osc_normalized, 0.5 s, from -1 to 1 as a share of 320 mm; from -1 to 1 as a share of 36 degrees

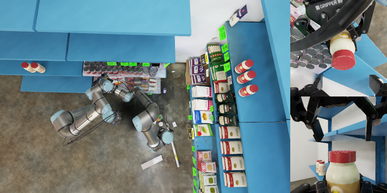R 272 468 258, 19 98 0, 98 -19 -1, 52. L 275 479 336, 27 59 -76, -90 43 0, 87. Camera -18 -3 1656, 21 2 -98, 33 -94 5

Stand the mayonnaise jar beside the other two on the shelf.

[0.005, 0.021, 0.031, 0.000, 0.000, 0.000, 0.74, 0.000, 0.000, 0.000, 0.000, 0.000, 0.000, -1.00]
